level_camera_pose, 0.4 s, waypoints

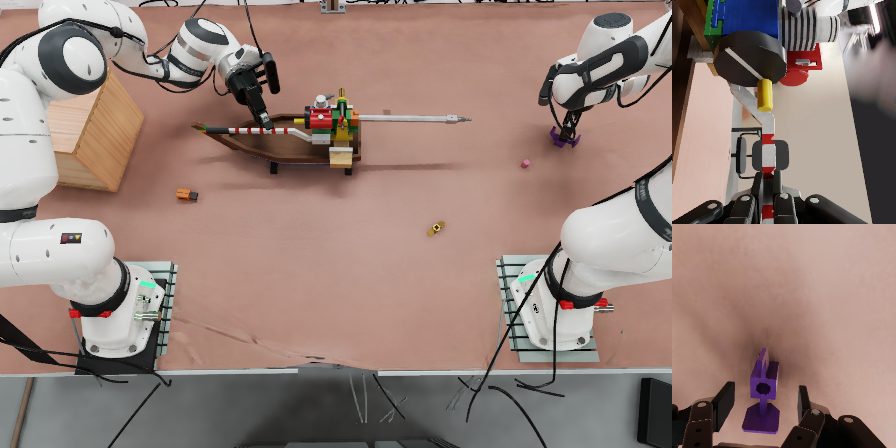R 654 976 675, 20 97 -12, 48 1 88, 57. L -169 849 600, 48 -2 -88, 1 -100 2, 12. Camera 1027, 0 93 37, 100 0 0
R663744419520597488548501588057 L458712400548498412501400502012

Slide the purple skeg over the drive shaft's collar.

R664744417501600499547501588058 L458712400548499413501400502000
